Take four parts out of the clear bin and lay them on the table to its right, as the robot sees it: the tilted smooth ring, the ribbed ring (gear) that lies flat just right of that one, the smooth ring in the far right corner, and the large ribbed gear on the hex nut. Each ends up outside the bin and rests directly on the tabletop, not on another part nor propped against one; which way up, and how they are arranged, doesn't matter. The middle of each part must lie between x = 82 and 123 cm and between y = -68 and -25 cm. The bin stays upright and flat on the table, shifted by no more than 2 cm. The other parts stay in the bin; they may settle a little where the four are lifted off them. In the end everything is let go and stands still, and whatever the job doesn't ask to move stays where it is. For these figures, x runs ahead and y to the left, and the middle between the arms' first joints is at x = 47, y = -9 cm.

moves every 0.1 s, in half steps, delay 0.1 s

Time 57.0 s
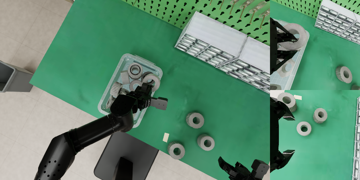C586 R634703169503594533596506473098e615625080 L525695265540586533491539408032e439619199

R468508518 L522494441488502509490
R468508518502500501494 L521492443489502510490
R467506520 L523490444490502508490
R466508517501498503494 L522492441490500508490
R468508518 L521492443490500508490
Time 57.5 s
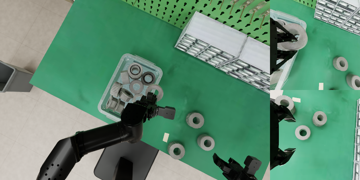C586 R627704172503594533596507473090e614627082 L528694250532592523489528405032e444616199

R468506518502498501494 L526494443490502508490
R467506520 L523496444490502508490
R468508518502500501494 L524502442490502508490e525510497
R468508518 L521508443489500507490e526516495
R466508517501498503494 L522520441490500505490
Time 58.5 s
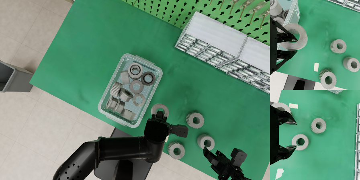C586 R614708180502594534596508472074e612632086 L537703223521598508484511402032e457621197

R468508518501498503494 L508554472495498504490
R469510516 L507558474
R467510515502500501494 L504558474495498504490
R466510514502500501495 L507556474495498504490
R466510514499498502494 L506556475495498504490
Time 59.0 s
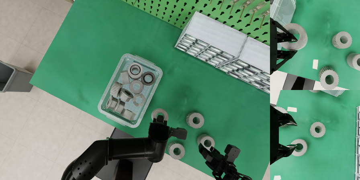C586 R607709184501594535596509472066e611634090 L540715216518598504484507402032e462628194

R466510514 L503558476
R470508514501498503494 L502556482498498503490
R476506513 L501550487
R478506510 L500540493498498503490
R484506507e492516505 L498524499
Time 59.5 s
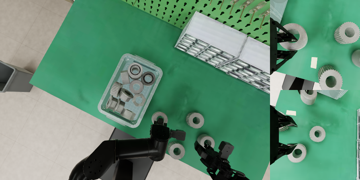C586 R602711187500594535596510473059e609637092 L542727211516599502484504401032e466634190

R485504505e492514505 L497520501
R488504504 L498522503
R488504504 L496524502
R490502505 L495520504
R489500507 L497518505
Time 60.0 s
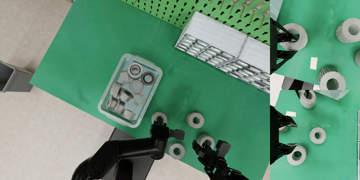C586 R599712187500594535596510473059e608639093 L542731210516599502484504401032e467636189

R489502507 L497520505
R490502505 L496520502
R493502503 L496514502
R495502501 L495506504500498500519
R496500502 L497502505500498500519
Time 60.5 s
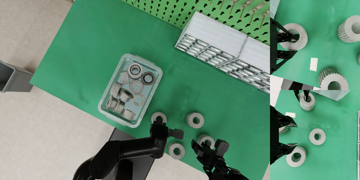C586 R598712188500594535596510473059e608639094 L542734210516599501484504401032e468638188

R496500502 L497502505500498500517
L498502503500500500506
L498502503
L498502503
L498502503
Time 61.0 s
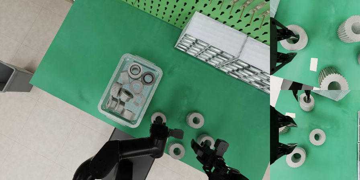C586 R598712189500594535596510473059e608639094 L542734210516599501484504401049e468638188

L498502503e498510496
L497502505e498510496
L498504496
L497502498
hold
hold
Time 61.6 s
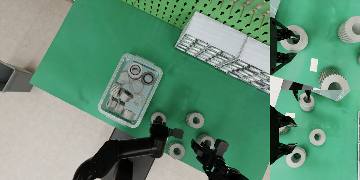C586 R597712189500594535596510473059e607640095 L542734210516599502484504401049e467638188

hold
R481504507 L495474501
R462506516 L490444501
R452508520 L493424503
R455508517 L495420504
R463508515 L496428502
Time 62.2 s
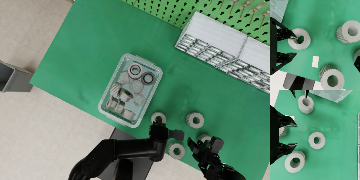C586 R591713192500594535596510473059e605642097 L539722210515599501485503401049e463633191

R463506515 L497428505
R463506515 L495426504
R463508515 L495422504
R462508516502500501500 L484426507501500498508
R460508515 L475430510500500500508
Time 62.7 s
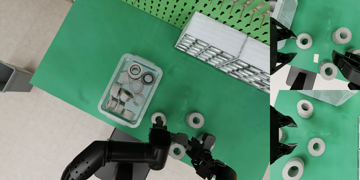C586 R582714196500593536596510473059e602645102 L536705210515599501485504401051e458625195

R467508512 L474444512500500500506e472450516
R457508516 L467454515501500498510e463450515
R452510520 L451460526503500499509
R444510522 L447472526502500501514
R447510521 L451482519502500501510
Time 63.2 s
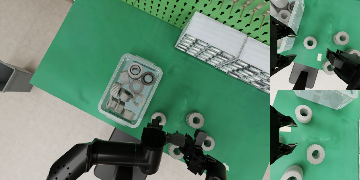C586 R572716201500593536596510473059e598648106 L527693214516599501485503401066e449615199

R447510521501500503500 L450488516502500501515
R449510523 L449488518500500500511e451466503
R449512523e464522525 L449488518500500500515e452462501
R449510523e464522525 L447486526502500501511
R466506514 L468492513502500501507
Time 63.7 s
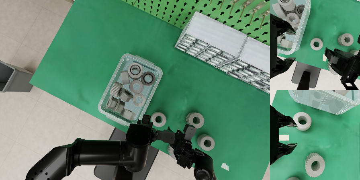C586 R559719206499593536596511473059e591652112 L514690218516599501485503401087e438609199

R474508515 L472494511502500501511
R478514517 L471492508500500500509
R472514516 L466492514500500500507
R483508508 L481496507
R490510508 L485498505500500500509
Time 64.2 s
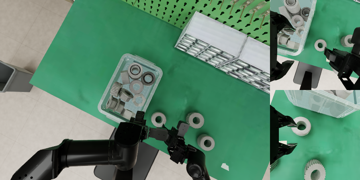C586 R554721209499593536596512473059e586654116 L508689221516599502485504401097e431606199

R495512509 L485496505500500500509e489482498
R493514507 L482496506500500500507e488480497
R495512509 L483496508
R495512509 L484496507
R496512507 L485496505
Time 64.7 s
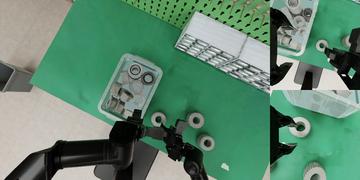C586 R553724211499593536596512473059e584654118 L505688222516599501485504401106e428604198

R496512507 L488498504
R498506503 L492500502
hold
hold
hold
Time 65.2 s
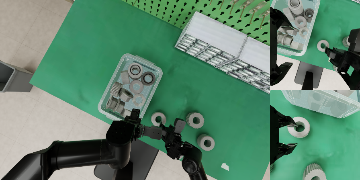C586 R552726212499593536596512473059e583655119 L503687222516599501485504401106e426603198

R500514512
R500524519503500499500
R501522514
R499518509
R499518509
R498518508
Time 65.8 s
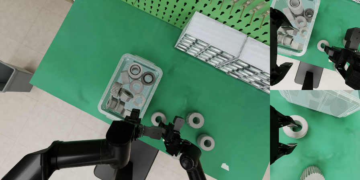C586 R552731215499593537596512473059e581655121 L503687222516599501485504401106e426603198

R500512504
R500510504
R501512505
R499514506
R499514506
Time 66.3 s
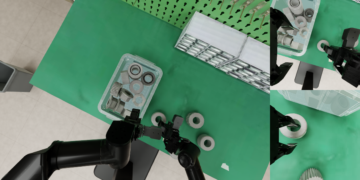C586 R552734216499593537596512473059e579655122 L503687222516599501485504401106e426603198

R500508504500500500460
R499502502500500500460
R500500500501500498460
R500500500501500498467
R500500500500500500467
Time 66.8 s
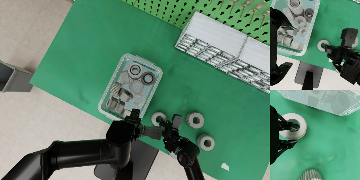C586 R552735217499593537596511473034e578655123 L503687222516599501485504401106e426603198

R500500500500500500467
hold
R504470498
R507438497
R523416493
R538412488
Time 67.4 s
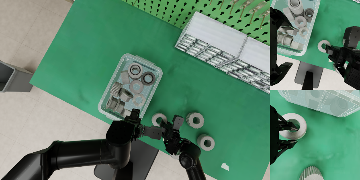C586 R553726215499593536596511473034e582653121 L503687222516599501485504401106e426603198

R550442479
R551466477
R553488471
R553494471
R553498471
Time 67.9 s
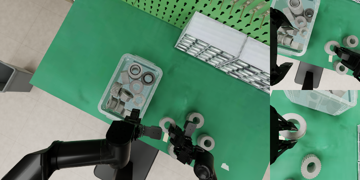C586 R565717209500593537596511473034e591650114 L503687222516599501485504401106e426603198

R553498471
R553498471
R553498471
R554498472
R555498471e518498467
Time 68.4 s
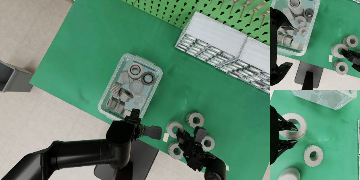C586 R577717202499593537596512473034e598648106 L503687222516599501485504401106e426603198

R555504471e515500467
R551508470
R548516471
R550518472
R547526473
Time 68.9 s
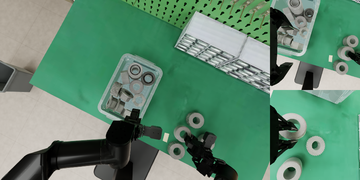C586 R589720195499593538596512474034e602647099 L503687222516599501485504401106e426603198

R547532473
R528522482
R520524486
R518528490
R522532487
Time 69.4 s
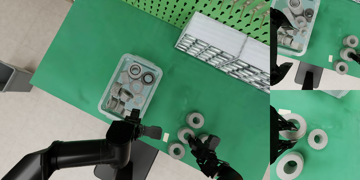C586 R596726192499593538596512474034e603647096 L503687222516599501485504401106e426603198

R513520489
R506516494
R504518498
R504520498
R501518498
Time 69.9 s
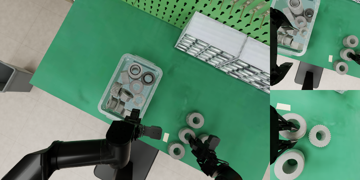C586 R599731190500593537596511473034e603648095 L503687222516599501485504401106e426603198

R500516500
R501516498
R499516497
R499510497500500500519
R498504499500500500519
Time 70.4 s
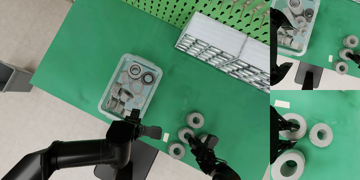C586 R599734190500593537596511473034e602648096 L503687222516599501485504401106e426603198

R499500502500500500517
R499500502500500500506
hold
hold
hold
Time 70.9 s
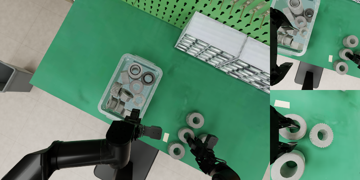C586 R599734190500593537596511473051e603648094 L503687222516599501485504401106e426603198

R501476491
R500454481
R505426473502500501512
R508414465500500500512
R512406465500500500532
R513406468501500498526
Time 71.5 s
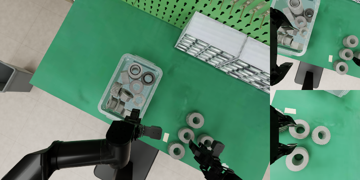C586 R599718183499593536595512473069e607642088 L503687222516599501485504401106e426603198

R513412471501500498537
R511418474503500499524
R509452485503500499515
R506482494
hold
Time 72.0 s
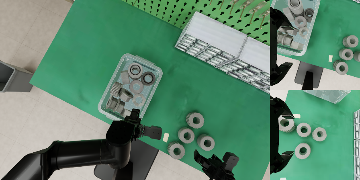C586 R601702178499593538595512473106e611636082 L503687222516599501485504401106e426603198

hold
hold
hold
hold
hold
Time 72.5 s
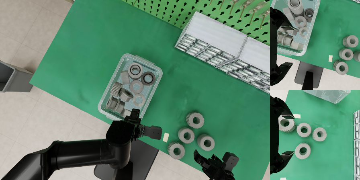C586 R601703178499593538595512473106e611636081 L503687222516599501485504401106e426603198

hold
hold
hold
hold
hold
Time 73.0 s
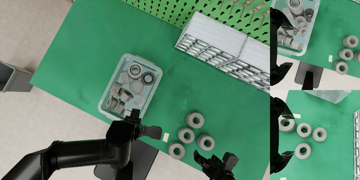C586 R601703178499593538596512473106e611636081 L503687222516599501485504401106e426603198

hold
hold
hold
hold
hold
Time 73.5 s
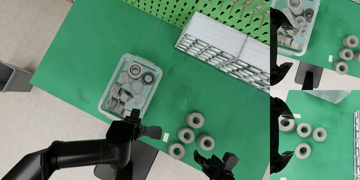C586 R601703178499593538596512473106e611636081 L503687222516599501485504401106e426603198

done
